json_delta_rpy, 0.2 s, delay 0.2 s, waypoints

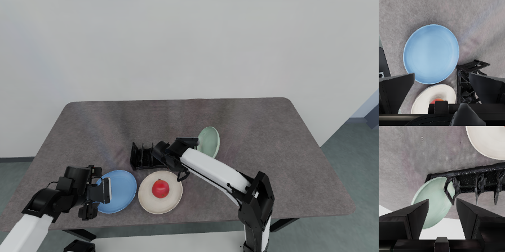R 299 -78 166, 44 -30 -85, 32 93 -17, 44. L 206 270 168, 48 -1 -88, 88 -4 48, 92. Camera -71 -45 834, 65 -4 -75, -4 -100 1

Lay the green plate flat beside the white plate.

{"right": {"position": {"x": 14.0, "y": -29.4, "z": 6.2}, "rotation": {"roll": -2.9, "pitch": -4.0, "yaw": -6.6}}, "left": {"position": {"x": -0.2, "y": 0.7, "z": -0.3}, "rotation": {"roll": 0.0, "pitch": 0.6, "yaw": 0.1}, "grip": 1.00}}
